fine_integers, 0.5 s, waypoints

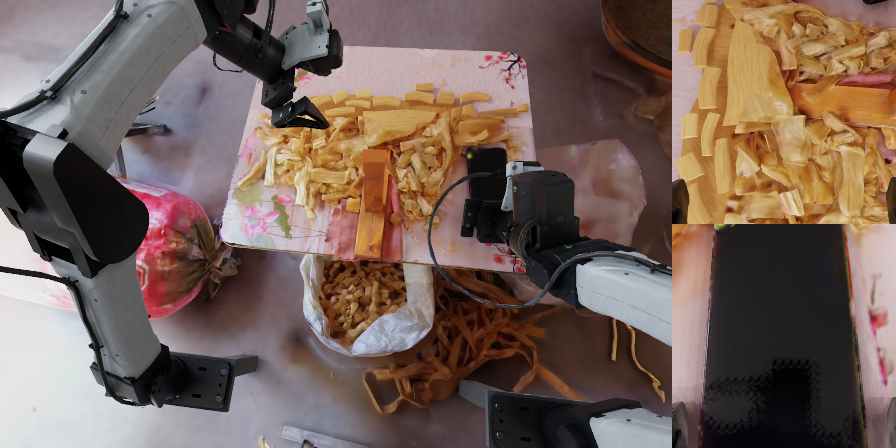R 347 -226 14, 63 2 -78, 5 -100 1, 98. L 451 94 172, 9 -65 -75, -100 -8 -5, 97. Camera 90 10 611, 32 8 -94, 11 -99 -5
34699,-22554,1450,-29584,-813,-10425,9752,45064,9372,17214,18869,-17714,7510,9702

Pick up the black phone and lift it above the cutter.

34765,-22537,1452,-29586,-847,-10410,5770,45056,9375,17212,18866,-17717,7489,9818
